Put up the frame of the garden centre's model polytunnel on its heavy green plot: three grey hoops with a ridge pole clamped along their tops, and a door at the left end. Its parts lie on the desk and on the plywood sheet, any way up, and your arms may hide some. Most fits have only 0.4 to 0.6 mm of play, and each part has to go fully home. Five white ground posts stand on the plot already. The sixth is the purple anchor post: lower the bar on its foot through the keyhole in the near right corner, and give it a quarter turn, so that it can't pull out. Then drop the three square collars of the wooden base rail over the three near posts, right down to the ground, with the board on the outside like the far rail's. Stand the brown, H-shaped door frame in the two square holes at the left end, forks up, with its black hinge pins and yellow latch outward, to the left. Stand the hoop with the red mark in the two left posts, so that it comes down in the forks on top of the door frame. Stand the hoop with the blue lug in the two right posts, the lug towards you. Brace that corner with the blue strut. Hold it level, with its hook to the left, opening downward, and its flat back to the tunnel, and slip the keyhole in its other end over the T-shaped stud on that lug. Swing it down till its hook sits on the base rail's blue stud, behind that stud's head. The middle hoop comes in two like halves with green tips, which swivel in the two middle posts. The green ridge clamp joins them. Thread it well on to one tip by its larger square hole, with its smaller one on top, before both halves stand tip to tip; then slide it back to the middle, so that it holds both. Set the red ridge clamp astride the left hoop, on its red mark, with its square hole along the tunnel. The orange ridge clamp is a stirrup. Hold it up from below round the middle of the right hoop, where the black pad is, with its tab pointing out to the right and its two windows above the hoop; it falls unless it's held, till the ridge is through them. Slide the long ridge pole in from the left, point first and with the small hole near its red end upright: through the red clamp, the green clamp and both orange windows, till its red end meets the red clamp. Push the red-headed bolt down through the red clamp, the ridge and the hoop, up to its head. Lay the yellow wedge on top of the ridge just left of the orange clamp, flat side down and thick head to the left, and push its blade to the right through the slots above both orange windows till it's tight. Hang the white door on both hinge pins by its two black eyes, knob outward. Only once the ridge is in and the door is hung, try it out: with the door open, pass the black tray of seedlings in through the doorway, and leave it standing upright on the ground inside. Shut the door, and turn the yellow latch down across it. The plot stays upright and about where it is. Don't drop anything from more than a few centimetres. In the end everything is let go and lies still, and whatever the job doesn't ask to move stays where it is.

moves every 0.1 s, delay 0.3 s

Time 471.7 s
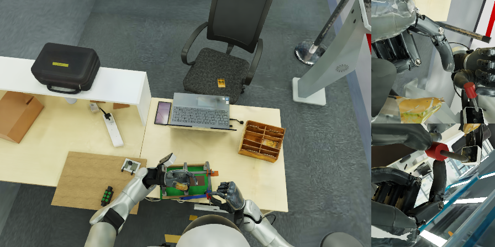C563 R523749300404514526495405532014e604773239 L506752311547457423413464467035e424762277

R494497499500499503491e489504497 L508497495
R495497499e490504497 L507497496e500496505
R496498499500500502491 L506497497499502500500e499496506
R496498499 L503496499
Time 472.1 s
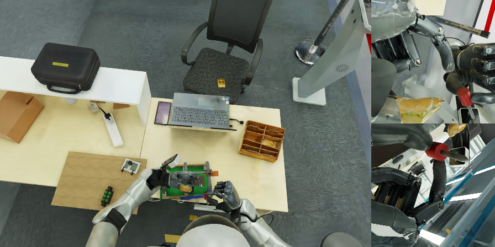C563 R520746300403508523499405531014e601774241 L510750309544455422411465470035e426762278

R496499500500499502491 L504497498
R496499499 L505497497
R498499500 L503498498
hold
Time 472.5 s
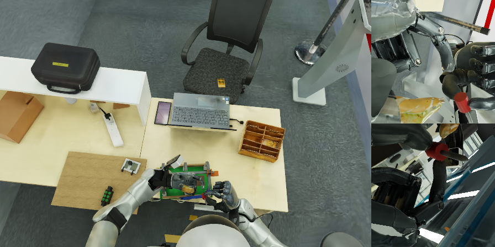C563 R518745300403506522501405530014e598775240 L512749308543454422411465472035e426761279

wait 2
L504497494500501499500
L506494489
L506493488
L503497493500501500500
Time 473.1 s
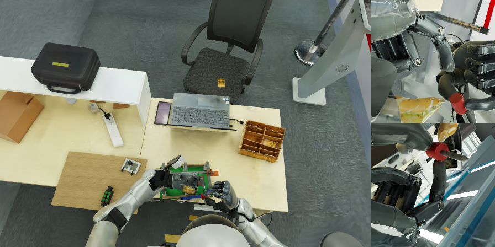C563 R518745300403505522502405530014e597775240 L513749307542454422411465472035e426761278

L502498495
L503497495
L502497495
L502498495e497498503
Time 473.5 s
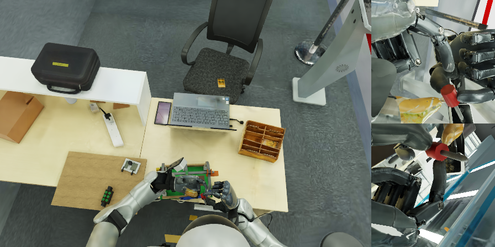C563 R518744300403505522502405530013e597775241 L515746303541454421410466473035e426762277

L502498495e496497503
L501497497
L501496497
L501498498
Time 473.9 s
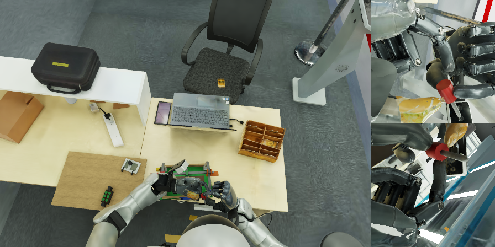C563 R518744300403505522502405530013e597775241 L516745301541454421410465473035e426762277

hold
hold
hold
hold
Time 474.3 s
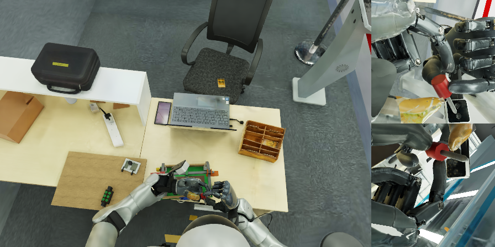C563 R518745300403505522502405530013e597775241 L517744300541454421410466473035e425762277

L500500500500501500467
L500500500500501500467
L501501500501500501488
R499499498 L502503500501500501491
R499499498 L502503500501500501491
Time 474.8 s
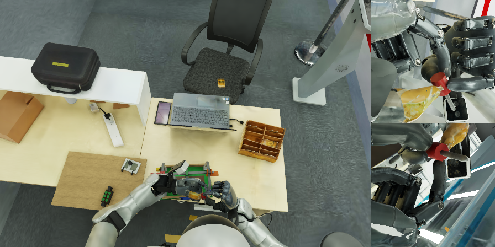C563 R518745300403505522502405531014e597775240 L516744300540453421409467474014e425762277

R499499498 L502503500501500502491
R499498498 L502503500
R499498498 L501503500
R499499498 L501503500
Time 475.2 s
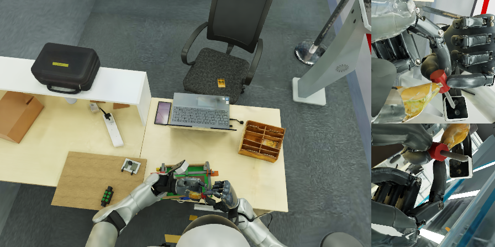C563 R518745300403505523502405531013e597775240 L516744300540453421409467474013e425762277

R499499498 L502503500
R499498498 L502503500
R499498498 L501503500
R499499498 L501503500
R499499498 L502503500
R499498498500499501523 L502503500
R499498498500499501523 L501503500
R499499498500499501514 L501503500
L500499500
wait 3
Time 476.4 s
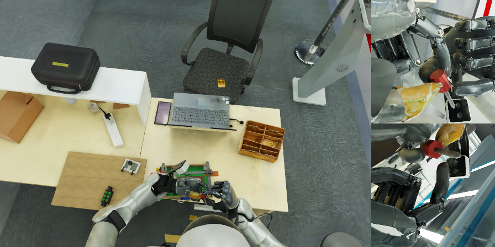C563 R518745300403504522503405530027e597775240 L517744300541454421410466474013e425762277

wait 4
R508500497
R515499496
R517499497
R510500498
R508500498
R509499498
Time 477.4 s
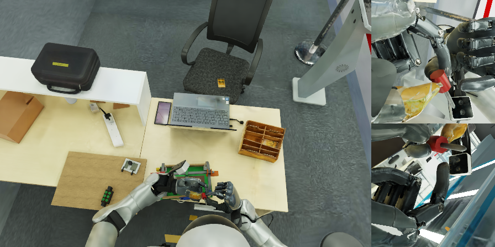C563 R521744299402504522503405531027e600775239 L517744300541455421410466474013e425762277

R508500498
R507500498
R507499499
R507499499
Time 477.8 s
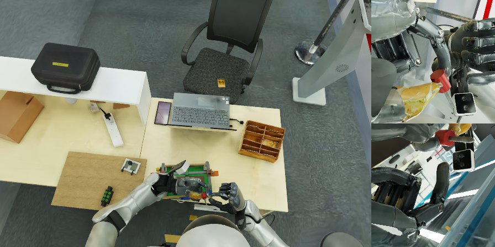C563 R525744298402504522503405531027e603774238 L517744300541455421410466474013e425762277

R507499498
R505500499
R503500500
hold
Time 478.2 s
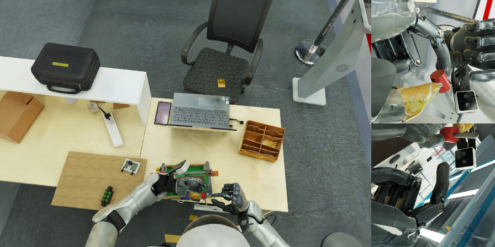C563 R527744297402504522503405531027e605773237 L517744300541455421410466474013e425762277

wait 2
L495504504507499502491
L489507509515498505491
R494513499497500496511 L487506511516498506491
R487526498493500491511 L488505510514498505491
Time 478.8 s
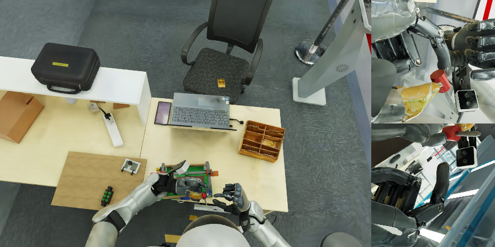C563 R528744297402504522503405531028e606773236 L516745300541456420410466473013e425761278

R486529497491500491506 L490504508512499504491
R486529497492500491500 L490504507511499504491
R484532498491499490500 L489505508512499504491
R486529498492499492500 L490505507512499504491
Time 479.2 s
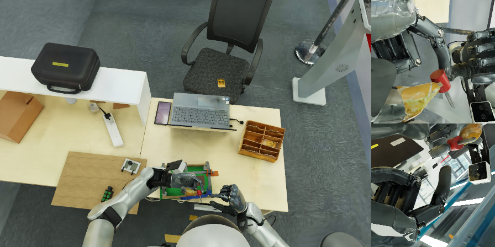C563 R525751297403513522496407536035e606773235 L512747303546477414414465463013e421759281

R486528498492500492500 L490504508512498504491
R484531498491500490500 L489504508513499504491
R485528497492499491500 L490504507511499504491
R486528497492499492500 L491504507511499504491
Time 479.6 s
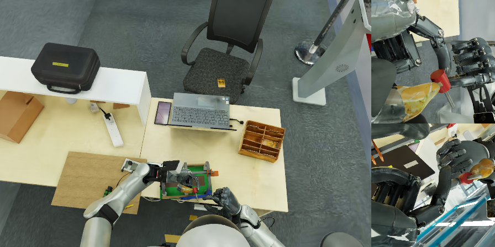C563 R520763296406528519484413547035e604774234 L508750306548495412417467456013e418756283

R485531498491499491500 L490505508513499505491
R486528498492500491500 L490504507512499504491
R492514500496500495500 L488505508514498504491
R497503500 L486507510516498506491
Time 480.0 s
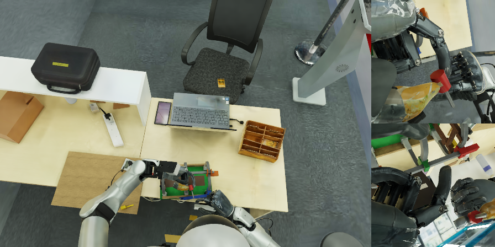C563 R514775295410542514473423557035e602775234 L504752309549514414419470449013e415754284

L485507511517498507491
L485507510518499507491
L485507510518499506491
L485506511518498506491
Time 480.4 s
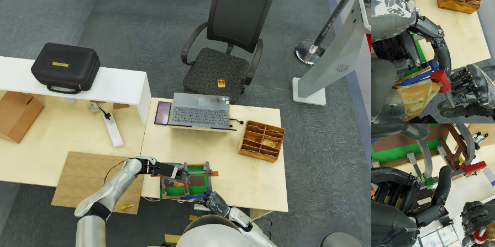C563 R511781295413548511468428561035e600775234 L499755313550536421423475441013e411751285

L485507511517498506491
L485507511517498506491
L485507511518498507491
L485507510518498507491
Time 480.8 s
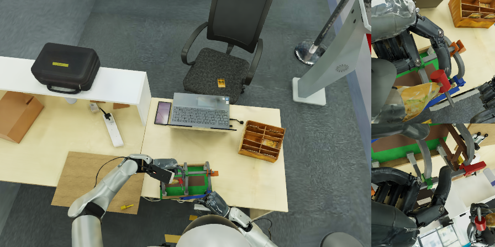C563 R511781295413548511468428561035e600775234 L494758317546560435426485434013e406749285

L485508510517498506491
L485508510517498506491
L485509509517498507491
L485509509517498507491
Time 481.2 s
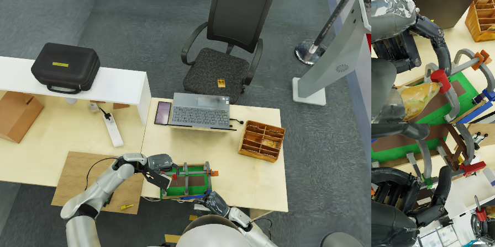C563 R511781295413548511468428561035e600775234 L488761322542579455430496429013e401746284

L485510509517498507491
L485510508517499507491
L485510508516499507491
L485510508516498507491
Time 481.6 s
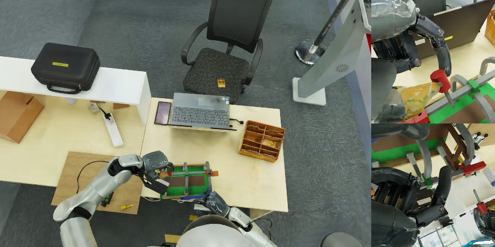C563 R511781295413548511468428561035e600775234 L482764327534592479432509427013e396744282

L491507504509499504491
L495510501504499502491
L496512502505499502491
L496513501504500502491
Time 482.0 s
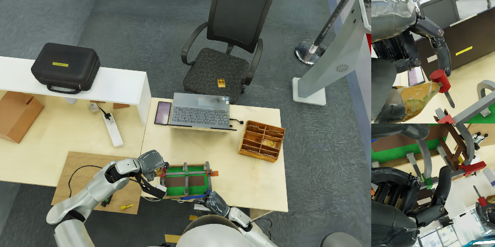C563 R511781295413548511468428561035e600775234 L477767331526597502432520429012e391743279

L496510500503500502491
L497509500
L497508500502500501491e501506495
L498507501e501506495
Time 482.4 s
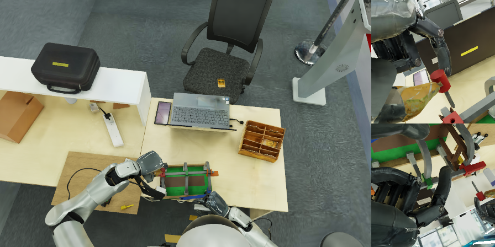C563 R511781295413548511468428561035e600775234 L475770332523597509432523430012e390743278

L499508499501500501491
L499507500502500501491
L499506499
L499504499
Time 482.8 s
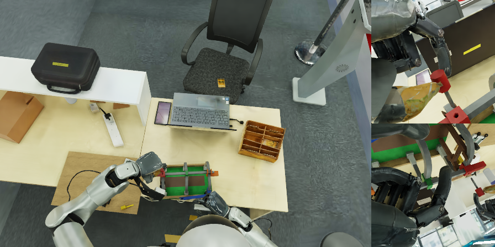C563 R511781295413548511468428561035e600775234 L474773332522597512432524431012e390744276

L499502499
L500502499
L500502499
L500502499
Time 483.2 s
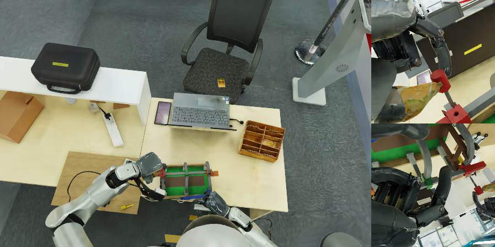C563 R511781295413548511468428561035e600775234 L474774332521597514432525431012e390745276

L500502499
L500502499
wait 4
L500502500
L500504500
L501502500
hold
hold
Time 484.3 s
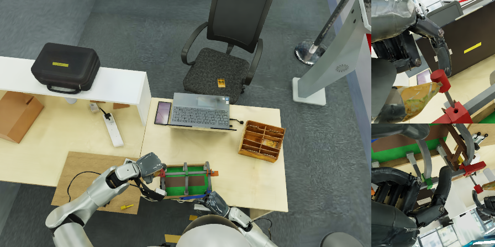C563 R511781295413548511468428561035e600775234 L473775332521597513432524431012e390745276

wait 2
L500501500
L500503500
L499504500
L500504499
L500505499
L500505500
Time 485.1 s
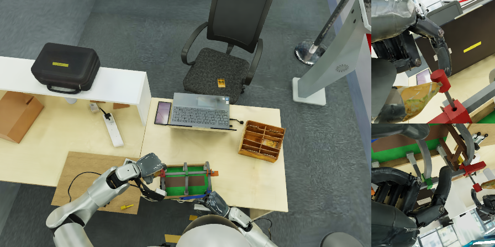C563 R511781295413548511468428561035e600775234 L474776332521597514432525431012e390745275

L500505500
L500505500
L500506499
L500504499
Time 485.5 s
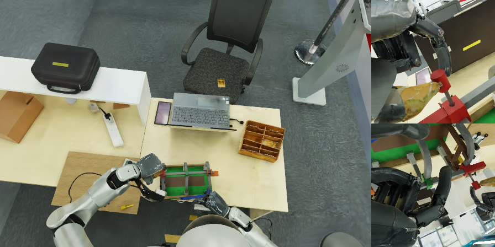C563 R511781295413548511468428561035e600775234 L474777332521597514432525431012e391746275

L500504500
L500505500
L500506500
L500504499
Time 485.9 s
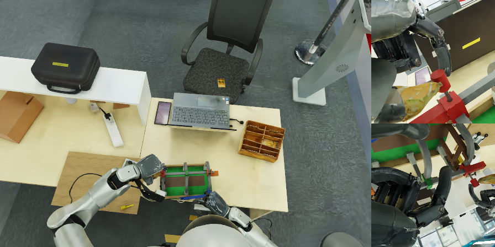C563 R511781295413548511468428561035e600775234 L474779332521597514432525431012e391746275

L500504499
L500505500
L500506500
L500504500
